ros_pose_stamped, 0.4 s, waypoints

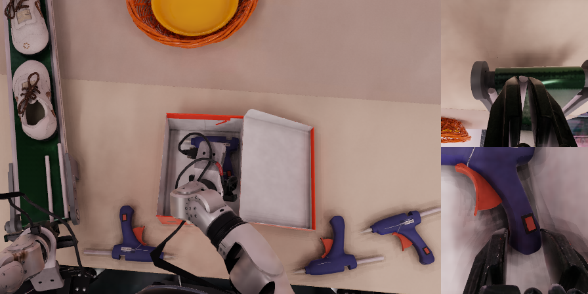R 337 -9 21, 49 -34 -80, -9 -94 34, 28. L 186 301 76, 44 14 -89, -31 95 0, 6. Camera 78 -32 1002, 32 5 -95, 14 -99 0
right_pose: {position: {x: 0.3373, y: -0.0087, z: 0.0212}, orientation: {x: 0.949, y: 0.001, z: 0.261, w: 0.180}}
right_gripper: {position: 0.0278}
left_pose: {position: {x: 0.1859, y: 0.3011, z: 0.0756}, orientation: {x: -0.151, y: 0.960, z: 0.037, w: 0.234}}
left_gripper: {position: 0.0058}

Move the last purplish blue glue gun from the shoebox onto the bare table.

right_pose: {position: {x: 0.3372, y: -0.0044, z: 0.0379}, orientation: {x: 0.948, y: 0.008, z: 0.265, w: 0.175}}
right_gripper: {position: 0.0000}
left_pose: {position: {x: 0.1860, y: 0.3025, z: 0.0989}, orientation: {x: -0.155, y: 0.960, z: 0.033, w: 0.232}}
left_gripper: {position: 0.0000}
